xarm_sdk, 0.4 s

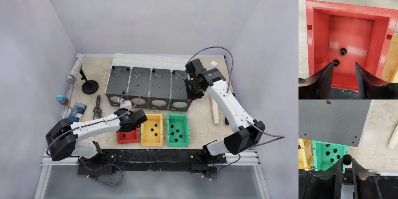R 265 -200 223, 33 2 -94, 12 -99 3, 16. L 160 145 79, 48 17 -86, 21 -97 -8, 37. Camera -143 22 970, 47 -1 -88, 0 -100 1
right.set_servo_cartesian([265.1, -199.6, 223.3, 178.5, -19.5, 7.4])
right.set_gripper_position(161)
left.set_servo_cartesian([159.7, 145.4, 78.6, -175.0, -30.5, 9.6])
left.set_gripper_position(366)

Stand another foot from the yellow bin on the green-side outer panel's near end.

right.set_servo_cartesian([283.5, -207.2, 224.6, 180.1, -20.9, 9.6])
right.set_gripper_position(113)
left.set_servo_cartesian([161.6, 150.2, 56.6, -173.7, -32.6, 11.4])
left.set_gripper_position(371)
